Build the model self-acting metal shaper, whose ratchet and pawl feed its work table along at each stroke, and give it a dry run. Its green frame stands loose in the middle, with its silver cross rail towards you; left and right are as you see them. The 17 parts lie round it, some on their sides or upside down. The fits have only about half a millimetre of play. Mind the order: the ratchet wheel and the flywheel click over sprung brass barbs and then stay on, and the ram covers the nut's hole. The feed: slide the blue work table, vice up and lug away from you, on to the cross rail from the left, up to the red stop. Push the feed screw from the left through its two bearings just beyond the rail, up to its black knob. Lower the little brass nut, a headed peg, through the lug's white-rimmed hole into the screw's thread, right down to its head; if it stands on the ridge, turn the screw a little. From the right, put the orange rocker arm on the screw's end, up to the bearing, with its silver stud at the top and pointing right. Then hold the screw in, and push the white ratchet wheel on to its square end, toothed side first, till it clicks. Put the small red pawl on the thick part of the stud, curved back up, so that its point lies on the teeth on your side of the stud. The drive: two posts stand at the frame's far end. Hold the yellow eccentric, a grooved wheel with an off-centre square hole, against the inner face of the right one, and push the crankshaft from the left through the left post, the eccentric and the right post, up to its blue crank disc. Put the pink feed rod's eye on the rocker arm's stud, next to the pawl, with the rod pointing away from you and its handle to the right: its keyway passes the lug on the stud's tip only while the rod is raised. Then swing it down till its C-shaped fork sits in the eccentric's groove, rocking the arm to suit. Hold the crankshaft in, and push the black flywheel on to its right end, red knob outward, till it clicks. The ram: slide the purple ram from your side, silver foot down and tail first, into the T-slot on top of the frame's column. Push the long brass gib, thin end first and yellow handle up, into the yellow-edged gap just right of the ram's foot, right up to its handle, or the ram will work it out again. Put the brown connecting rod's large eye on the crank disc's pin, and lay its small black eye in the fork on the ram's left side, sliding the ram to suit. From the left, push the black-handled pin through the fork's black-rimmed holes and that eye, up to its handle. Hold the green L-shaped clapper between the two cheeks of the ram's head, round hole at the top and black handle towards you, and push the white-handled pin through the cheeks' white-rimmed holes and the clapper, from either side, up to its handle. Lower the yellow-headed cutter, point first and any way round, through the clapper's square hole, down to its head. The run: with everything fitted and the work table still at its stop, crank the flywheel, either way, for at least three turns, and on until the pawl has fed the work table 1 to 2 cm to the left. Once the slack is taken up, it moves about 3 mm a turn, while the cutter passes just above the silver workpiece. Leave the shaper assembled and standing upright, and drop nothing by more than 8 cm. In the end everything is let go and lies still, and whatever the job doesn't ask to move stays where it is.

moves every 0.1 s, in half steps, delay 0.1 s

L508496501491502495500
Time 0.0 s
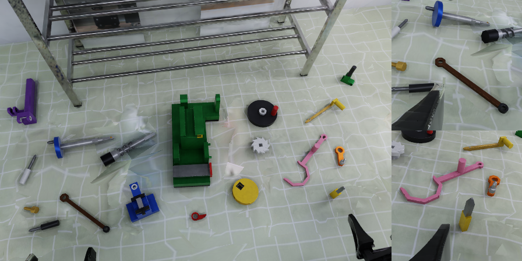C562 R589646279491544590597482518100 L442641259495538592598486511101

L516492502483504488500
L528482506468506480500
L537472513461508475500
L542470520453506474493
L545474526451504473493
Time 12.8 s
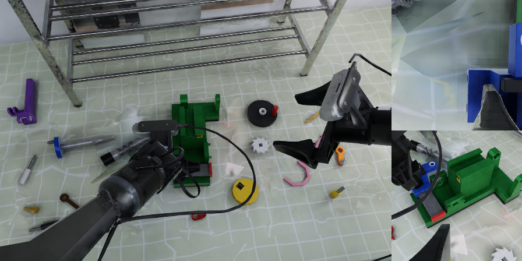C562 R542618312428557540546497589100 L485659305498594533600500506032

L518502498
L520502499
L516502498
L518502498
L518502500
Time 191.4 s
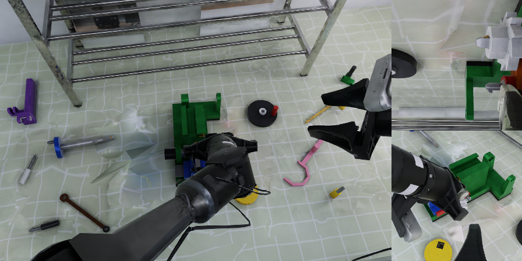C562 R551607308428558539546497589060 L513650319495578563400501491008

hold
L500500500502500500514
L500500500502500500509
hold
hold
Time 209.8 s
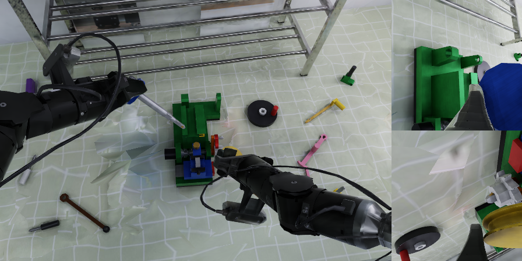C562 R519645310466570563412453505059 L471616328557554562566425505052

R433408592484510593490 L447588566444456436490
R444426602478508590490 L446604559442456438490
R454444605470506589490 L446612556442456438490
R474476606463504586490 L456618547445458440490
R490498604457500581490 L465620540449460445490
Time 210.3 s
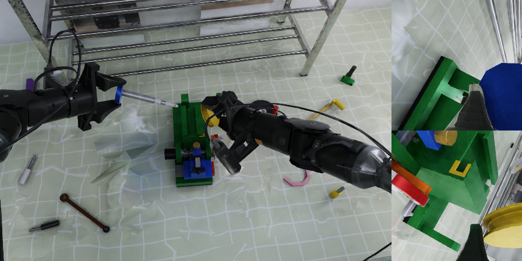C562 R509634331436549560455413523059 L459637341558555560523418553052

R506532592456498571490 L497592526463472459490
R516552577457498563490 L524562515478484471490
R512554546472498543490 L527526508490492485490
R503544523486498526490 L522508503495496489490
R497514510498500516490 L514502498497498494490
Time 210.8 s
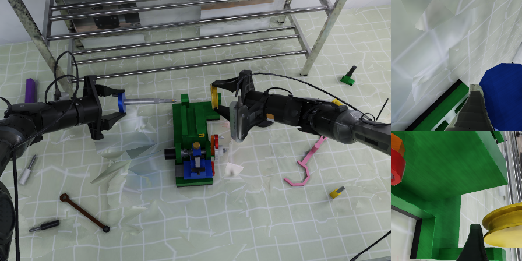C562 R512647346421536549491414549059 L457652345559555559497429570052

R493492505505500511490 L508502497497500494490
R494480503505500507490 L508504497497500494490
R494480501503498506490 L509504495499500494490
R494484501501498506490 L509504495
R494482501501498506490 L509504495
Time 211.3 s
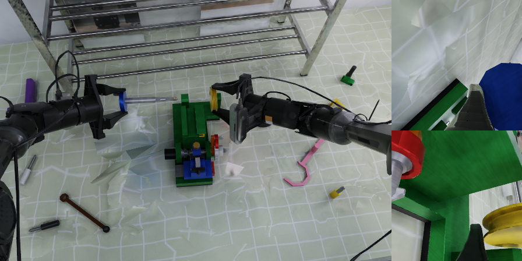C562 R511649347420534549494413550059 L458652346559555560495429570052

R496484501 L507504495
R497488504 L507504495
R499490504 L503504496
R500494502
hold
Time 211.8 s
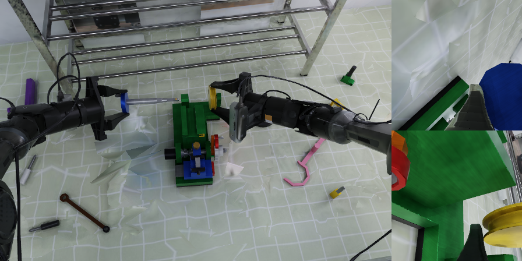C562 R511648347419532548496413550059 L459653345560554559494429571052

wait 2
R500508500 L506498501
R502516502 L512498500
R502522502 L520498501
R504526503 L522498501
R504528503 L522496505
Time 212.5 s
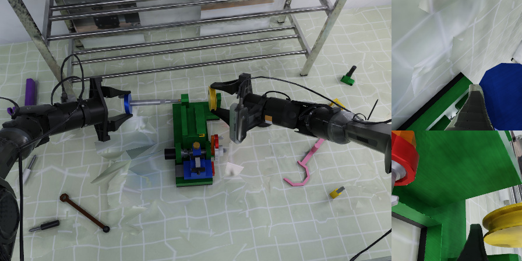C562 R511649347418532548495413549059 L461653345561554558494430571052

R504528503 L526496503
R504528503 L528496504
R504528503 L528496504
R504522501 L518496502
R504514501 L516494502
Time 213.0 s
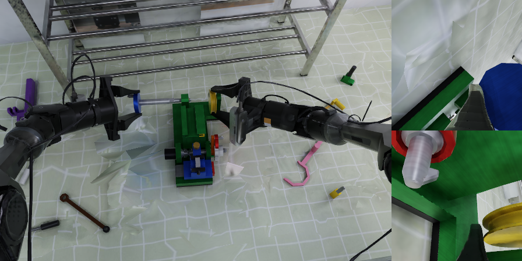C562 R511653348418531548495413549059 L467653345561554558494430571052

R504508501 L516496502
R504508499 L516496502
R504508499 L514496502
R504508499 L514496502
R504510499 L514496502500498500490
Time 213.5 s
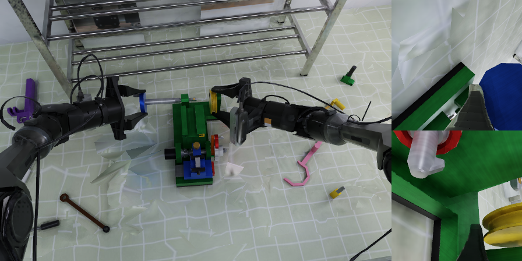C562 R511653348418531548495413549059 L470653346561554559494430571052

R504508499 L516496502
R502506498 L514496500
L510496499
L506496499
hold
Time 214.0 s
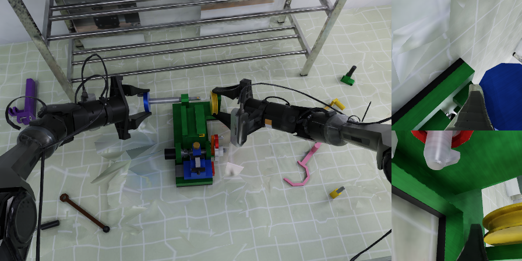C562 R512654348418532548495413549059 L472653346561553559493430571052

hold
R502500500
R502502500 L502498500
L504498501
L504498501
